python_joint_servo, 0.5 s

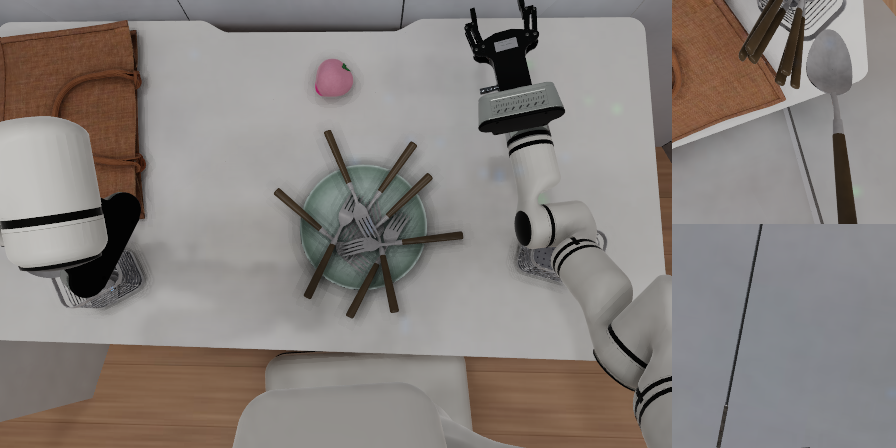R joints 40 116 -124 -22 59 -43 -18, 600 -203 180, 99 12 -5, 13 -96 24, 62. L joints -79 -47 148 120 -85 -117 38, 277 433 370, 15 76 -64, -92 34 19, 14. Camera 158 -9 889, 18 6 -98, -1 -100 -6
right.servo_j([0.695, 2.033, -2.160, -0.393, 1.029, -0.743, -0.319])
right.gripper.move(0.062)
left.servo_j([-1.377, -0.814, 2.575, 2.089, -1.490, -2.034, 0.668])
left.gripper.move(0.014)

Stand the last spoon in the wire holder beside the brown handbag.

left.servo_j([-1.331, -0.983, 2.821, 2.086, -1.317, -1.894, 0.519])
left.gripper.move(0.011)
